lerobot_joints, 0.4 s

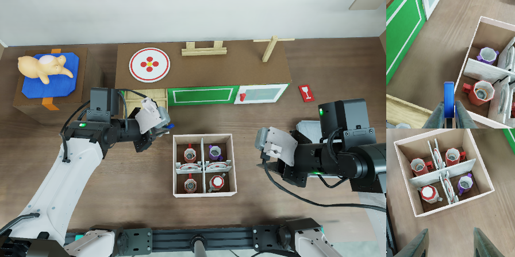R joints 5 61 70 -80 -31 -60, 187 -145 264, 21 54 -81, 94 -34 2, 33. L joints -7 81 55 -37 45 52, 300 100 177, 25 -73 -63, -94 -35 4, 7. Camera 68 28 791, 35 -1 -94, -3 -100 0
{"right_j1.pos": 5.2, "right_j2.pos": 60.9, "right_j3.pos": 69.6, "right_j4.pos": -80.4, "right_j5.pos": -31.0, "right_j6.pos": -60.4, "right_grip.pos": 35, "left_j1.pos": -6.5, "left_j2.pos": 81.1, "left_j3.pos": 55.0, "left_j4.pos": -37.2, "left_j5.pos": 45.3, "left_j6.pos": 52.3, "left_grip.pos": 8}

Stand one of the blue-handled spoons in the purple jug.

{"right_j1.pos": 10.4, "right_j2.pos": 63.7, "right_j3.pos": 71.0, "right_j4.pos": -80.4, "right_j5.pos": -34.2, "right_j6.pos": -66.8, "right_grip.pos": 36, "left_j1.pos": -13.3, "left_j2.pos": 74.7, "left_j3.pos": 45.3, "left_j4.pos": -23.9, "left_j5.pos": 51.6, "left_j6.pos": 44.0, "left_grip.pos": 4}
